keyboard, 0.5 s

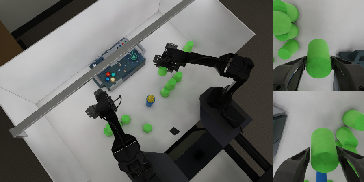R 163 1109 429, -2 100 1, 93 3 -37, 50. L -165 1105 208, -1 100 3, -65 -3 76, 50. Camera 1275, 0 97 25, 100 0 0

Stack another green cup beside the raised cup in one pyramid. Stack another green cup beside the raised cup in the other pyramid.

R> d53 r15 s6 e6 x42 L> d43 r16 s38 x42
